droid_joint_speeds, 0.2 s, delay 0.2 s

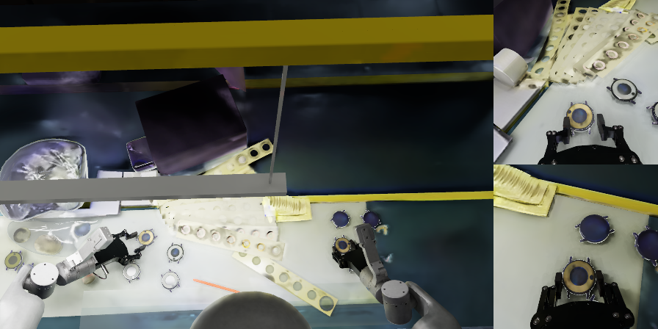R joints -44 59 -5 -121 50 18 -13, 309 -275 19, 66 22 -72, 30 -95 -1, 47. L joints 14 70 23 -84 -44 -15 -42, 351 316 43, 46 -70 -54, -83 -55 0, 39. Camera 79 12 1181, 40 -2 -92, -5 -100 0

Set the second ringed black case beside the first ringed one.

[0.03, 0.13, 0.01, -0.08, -0.03, 0.06, 0.09, 0.42, -0.35, -0.20, 0.15, -0.16, 0.29, 0.29, -0.14, 0.45]
